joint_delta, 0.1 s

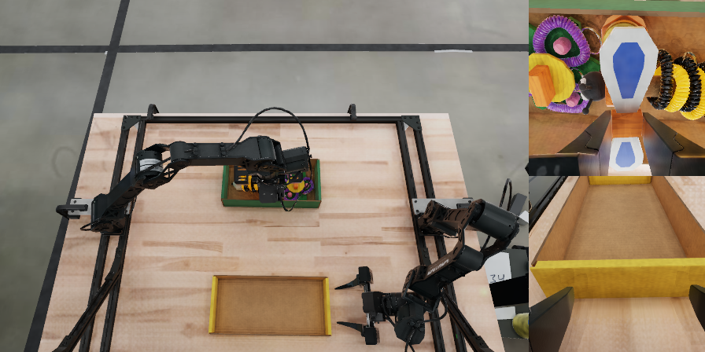R joints 62 110 29 36 53 38, -226 -182 37, 1 92 -40, 100 -1 0, 80. L joints 11 133 115 -66 -13 100, 127 4 86, 25 -6 -97, -1 100 -6, 20. Camera -301 6 1047, 41 1 -91, 0 -100 -1

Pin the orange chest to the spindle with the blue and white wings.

R500500500500500500501 L500502492511502502480
